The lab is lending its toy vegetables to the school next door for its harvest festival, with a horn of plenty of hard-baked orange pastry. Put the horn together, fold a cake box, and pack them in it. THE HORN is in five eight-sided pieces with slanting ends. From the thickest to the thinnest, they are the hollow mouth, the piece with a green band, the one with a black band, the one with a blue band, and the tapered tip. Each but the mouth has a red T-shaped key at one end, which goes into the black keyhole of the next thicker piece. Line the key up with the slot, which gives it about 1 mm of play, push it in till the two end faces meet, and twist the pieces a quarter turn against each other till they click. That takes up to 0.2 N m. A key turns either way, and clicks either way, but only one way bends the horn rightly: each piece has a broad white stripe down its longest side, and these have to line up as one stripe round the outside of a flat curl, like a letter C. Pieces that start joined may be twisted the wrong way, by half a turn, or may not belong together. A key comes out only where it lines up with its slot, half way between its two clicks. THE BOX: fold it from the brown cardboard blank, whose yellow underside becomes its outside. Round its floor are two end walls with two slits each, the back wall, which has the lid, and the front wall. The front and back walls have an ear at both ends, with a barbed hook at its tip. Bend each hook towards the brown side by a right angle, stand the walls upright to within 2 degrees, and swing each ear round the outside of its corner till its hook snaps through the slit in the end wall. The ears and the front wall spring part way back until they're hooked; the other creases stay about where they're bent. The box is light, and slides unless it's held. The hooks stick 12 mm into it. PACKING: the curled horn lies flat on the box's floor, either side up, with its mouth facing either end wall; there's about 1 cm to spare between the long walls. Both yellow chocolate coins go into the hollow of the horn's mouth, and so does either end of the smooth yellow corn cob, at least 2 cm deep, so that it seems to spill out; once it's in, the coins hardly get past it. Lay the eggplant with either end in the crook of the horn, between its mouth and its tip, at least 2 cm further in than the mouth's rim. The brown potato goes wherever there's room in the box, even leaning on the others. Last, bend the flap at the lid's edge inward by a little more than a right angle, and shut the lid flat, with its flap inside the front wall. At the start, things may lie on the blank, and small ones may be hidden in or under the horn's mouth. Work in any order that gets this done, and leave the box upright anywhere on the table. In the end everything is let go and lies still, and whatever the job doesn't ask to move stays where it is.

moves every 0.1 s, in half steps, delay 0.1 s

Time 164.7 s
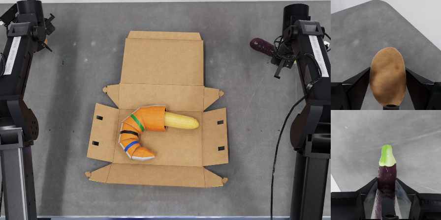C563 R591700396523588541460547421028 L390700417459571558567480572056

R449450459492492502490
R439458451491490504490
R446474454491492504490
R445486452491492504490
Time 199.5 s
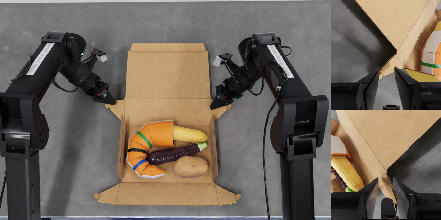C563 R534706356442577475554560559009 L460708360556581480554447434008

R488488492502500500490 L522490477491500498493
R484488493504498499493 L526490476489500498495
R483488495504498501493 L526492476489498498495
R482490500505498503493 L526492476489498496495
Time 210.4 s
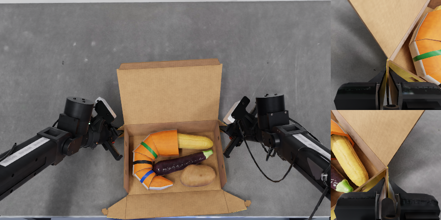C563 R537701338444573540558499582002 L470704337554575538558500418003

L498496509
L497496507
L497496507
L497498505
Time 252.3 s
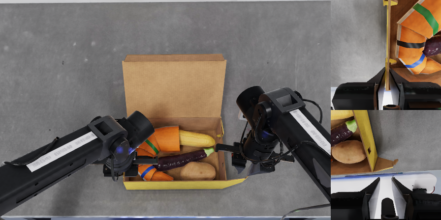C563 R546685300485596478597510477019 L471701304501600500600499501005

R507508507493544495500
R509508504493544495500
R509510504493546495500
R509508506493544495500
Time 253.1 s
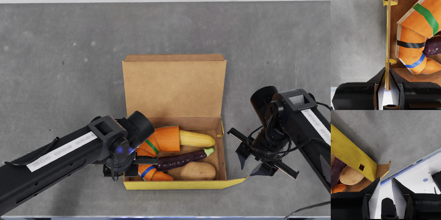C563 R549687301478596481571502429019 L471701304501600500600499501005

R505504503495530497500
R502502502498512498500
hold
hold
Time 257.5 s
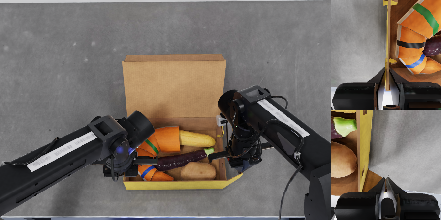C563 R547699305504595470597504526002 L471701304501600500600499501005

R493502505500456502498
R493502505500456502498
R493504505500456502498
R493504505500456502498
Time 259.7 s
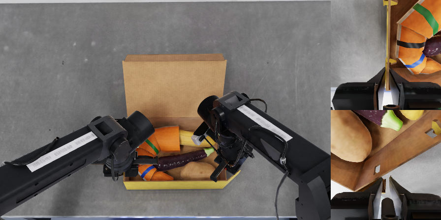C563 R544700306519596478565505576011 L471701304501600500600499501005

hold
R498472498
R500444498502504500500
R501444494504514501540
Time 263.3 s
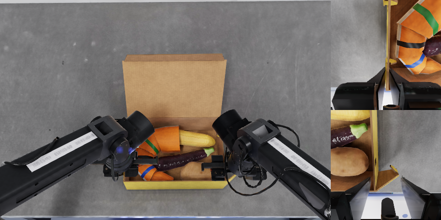C563 R541698301497600499600503501052 L471701304501600500600499501005

R498504502
R496502501
R492502500
R490502500500500500493
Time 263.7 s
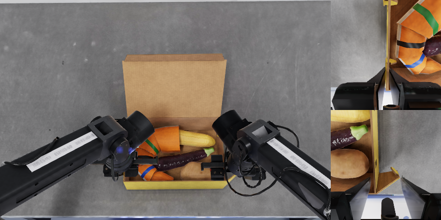C563 R541698301497600500600503500052 L471701304501600500600499501005

R492502502500500500493
R493502505500500500491
R494502509500500498495
R491502508500500500491
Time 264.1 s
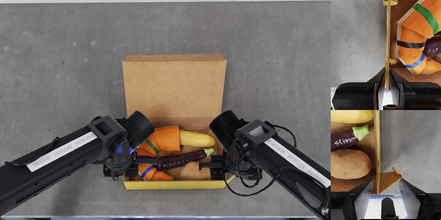C563 R540698302498600500600502500042 L471701304501600500600499501005

R491502506498500500493
R489502506498500502489
R489500506498500502492
R487500505498500502488
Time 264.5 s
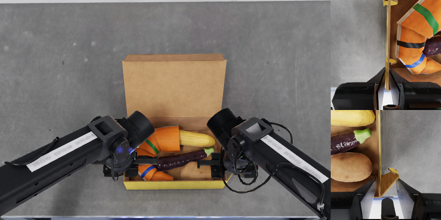C563 R539698303498600500600502500031 L471701304501600500600499501005

R486500501498498502491
R487502498498498502487
R489502498498500502491
R492502500498500502482
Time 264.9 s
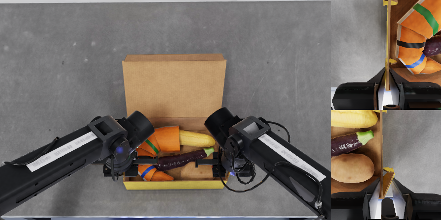C563 R538698303498600501600502500014 L471701304501600500600499501005

R496502499498500502485
R502502500498500498495
hold
hold
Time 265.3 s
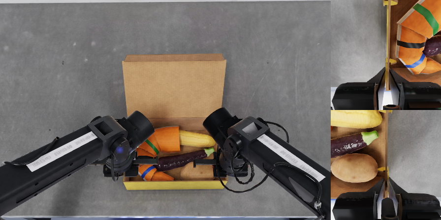C563 R537698303497600500600503501004 L471701304501600500600499501005

hold
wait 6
L500500502500500500514
L500500502500500500512
L500500502500500500509
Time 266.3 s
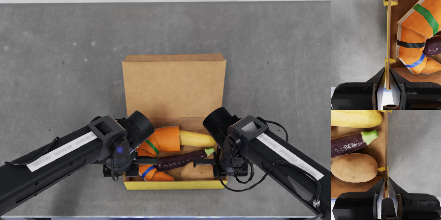C563 R537698303497600500600503501005 L471701304501600500600499501011

hold
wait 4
L496468503498498498500
L493438505497496496500
L482430514494488491520
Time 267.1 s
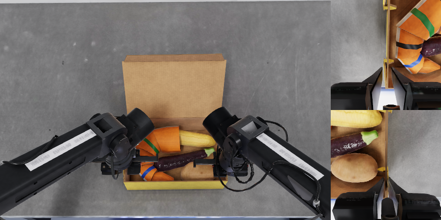C563 R537698303497600500600503501005 L472695306503600501600497502016

L473442518487480488520
L469454527484474483512
L471460530482472479500
L482464534481470477500
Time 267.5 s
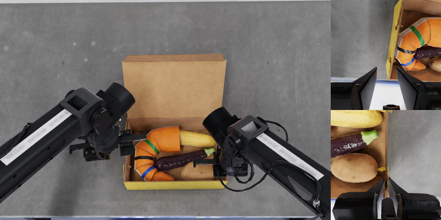C563 R537698303497600500600503501005 L466685312513599495597488519035

L493466536481468477500
L501464536481466475500
L504464538481466475500
L505464538481466475500
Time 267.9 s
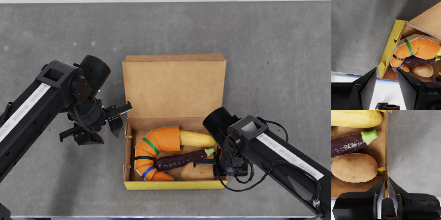C563 R537698303497600500600503501005 L465678320528595490589478540035

L508464539481466475500
L508464539481464475500
L508462539480464473500
L508462541480464473500
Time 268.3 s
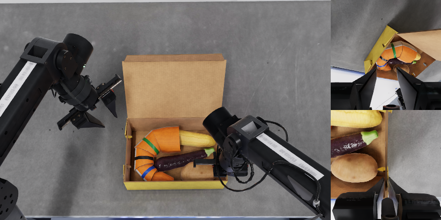C563 R537698303497600500600503501005 L466672329544589489574470561035

L508462541480464473500
L508462541481464475500
L506462542479464476500
L507462544478466474500
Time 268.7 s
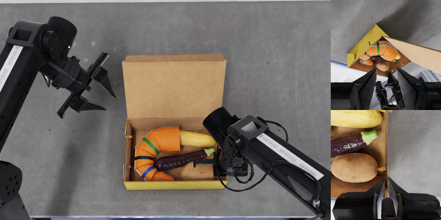C563 R537698303497600500600503501005 L467665337557582493556467576035

L507462544478466474500
L511462545480464473500
L513460544480464473500
L522460549480464473500
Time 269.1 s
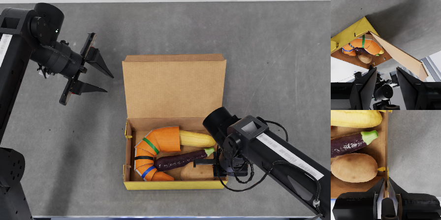C563 R537698303497600500600503501005 L468658345569572498533470589035

L531460553480464473500
L531470541483472477500
L528478527486482482500
L522486518489488488500
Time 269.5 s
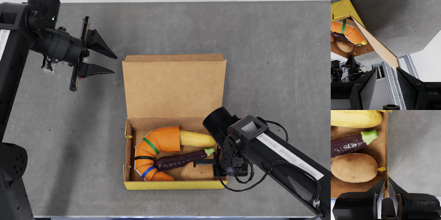C563 R537698303497600500600503501005 L473651355578562508510476597035

L519488513492490489500
L516490511494492491500
L516490511494492491500
L516488509494494491500
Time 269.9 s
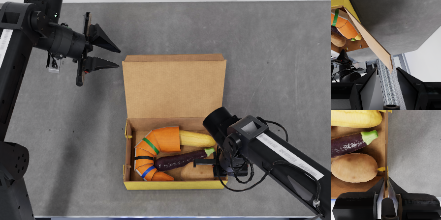C563 R537698303497600500600503501005 L475650357579560511504478598035

L516488509494494491500
L511492506496496493500
L509496502
L508498498
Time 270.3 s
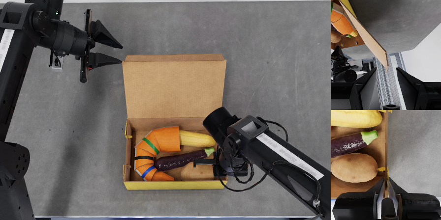C563 R537698303497600500600503501005 L476649359580558513499480598035

L507496496
L507498496
L507498496
L506498499
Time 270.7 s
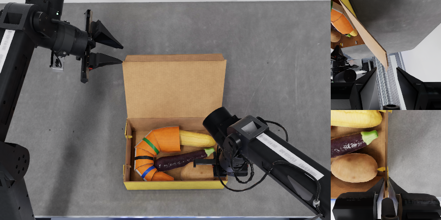C563 R537698303497600500600503501005 L477649359581557512499480598035

L502498500
hold
hold
L517512503
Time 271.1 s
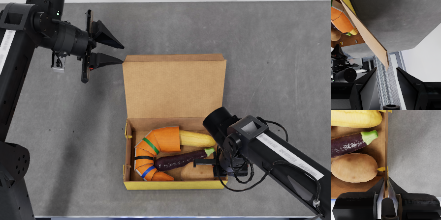C563 R537698303497600500600503501005 L477649359581557512499480598035

L534524507504500499500
L543530510
L543530512
L523518512
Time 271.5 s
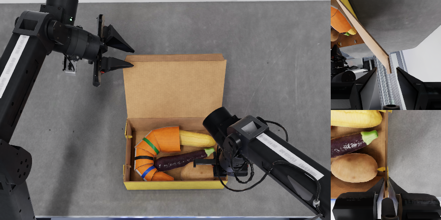C563 R537698303497600500600503501005 L485654359582556512500480598035

L508506509
L497502507502498502465
L495502505500498502465
L495502505500498502479
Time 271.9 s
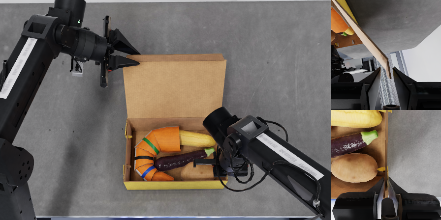C563 R537698303497600500600503501005 L486654360582555512500479598003

L496504503
L496504503
L496504503
L495502495515500501499
L497500486531500500499
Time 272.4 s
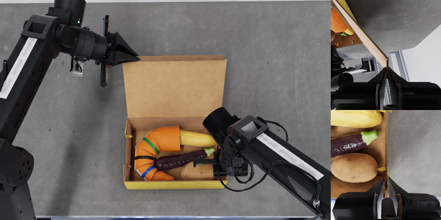C563 R537698303497600500600503500005 L486654360583555514499476597003

L498496482541500500499
L498496480541500502499
L498498480539500502499
L498500480539500502499
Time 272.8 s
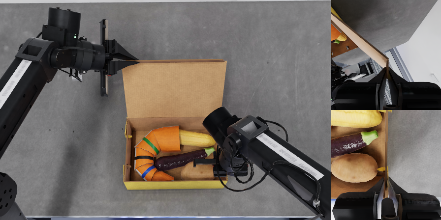C563 R537698304497600500600503501005 L486653356582549528499452588003

L500500480541500502499
L498500480541500502499
L498500478539500500499
L498502478539500500499
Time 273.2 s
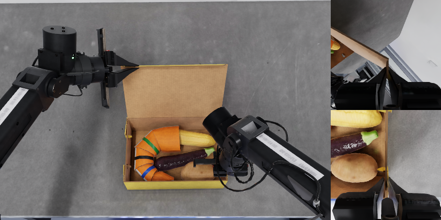C563 R537698304497600500600503501005 L486652353582541539498433574003

L498502480539500500499
L498502480539500502499
L498504478539500502499
L498504478539500502499
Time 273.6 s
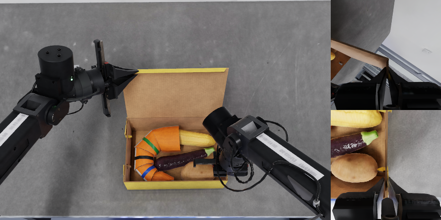C563 R537698304497600500600503501005 L486652349582528549498415552003

L498506478539500502499
L498506480539500500499
L498506480539500500499
L498506480539500500499
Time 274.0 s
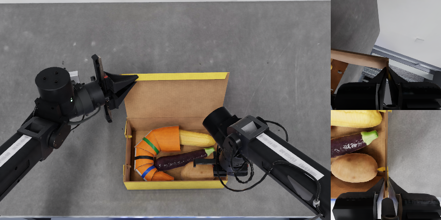C563 R537698304497600500600503501005 L486651346582514555498404528003

L498508478539500502499
L498508478539500502499
L498508478539500500499
L498506480539498500499
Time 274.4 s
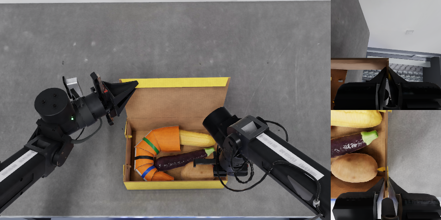C563 R537698303497600500600503501005 L486651342583500556498400502003

L497506486525498501499
L496506489522498500499
L496508489527498501499
L496506489525498501499
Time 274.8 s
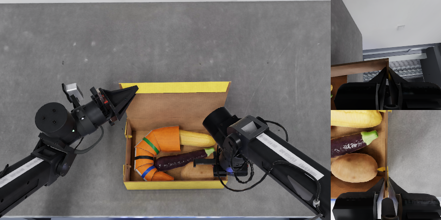C563 R537698303497600500600503501005 L486652340583491556498401486003

L495506487525498501499
L497506486529498500499
L496506489524498499499
L496504493512498500499
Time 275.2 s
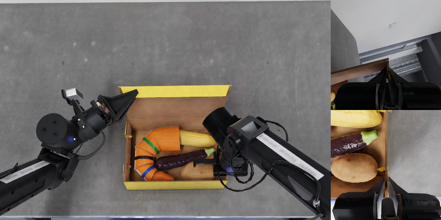C563 R537698303497600500600503501005 L486652338582480553498405467003

L495504497
L496506499
L498506498
L496506499
L496506499
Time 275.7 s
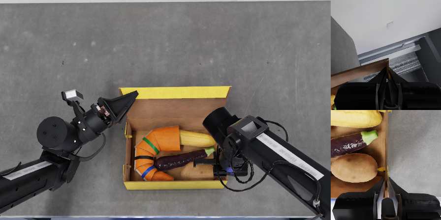C563 R537698303497600500600503501005 L486652338582479553498406466003

L496506501
L496506501
R500500500500500500514 L496506501498498500514
R500500500500500500512 L496506501498498500505
R498500500500498502508 L498504500
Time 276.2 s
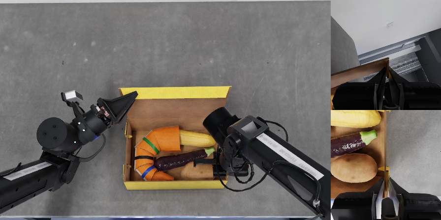C563 R538698303499600499600501499015 L485653338582480554499406467009

R490498502501496504500
R490498502
R490498502
R491498504
R493498504 L502502500500502500505
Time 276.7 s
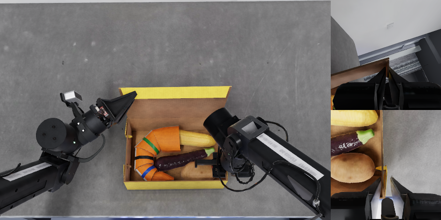C563 R538698303499600499600501499015 L485652338582479554499406466004

R492498502 L502502500500502500505
R494500501
R496500503
R496500503
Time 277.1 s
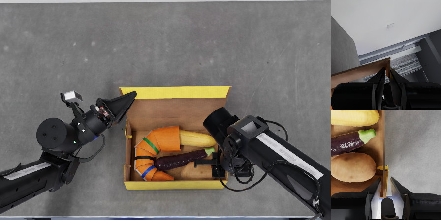C563 R538698303498600499600502500015 L485653338582480554499406466008

hold
R500470500 L502498498500500500505
R502440498 L502498498500500500505
R505444493
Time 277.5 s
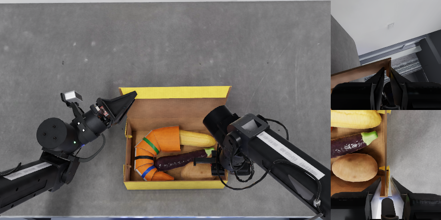C563 R537695304497600500600503500015 L485653338582480554499406467011

R506444491504500499484 L502496498502500500507
R506436491506500499484 L500496498502500500507
R505444495508500498495 L500496498
R500448510514502497500 L500496500502500500510
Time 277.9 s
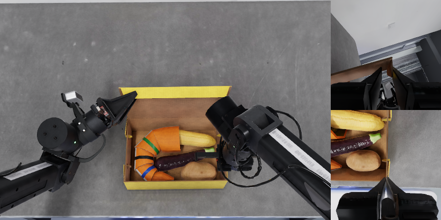C563 R537682303495600504600505501000 L485653338582481554499405468018

R490444522522502496500 L500496500502500500510
R491452524520502498500 L500496500502500500506
R489454529522504498500 L480500492
R483450538526504497500 L462504483500500502500
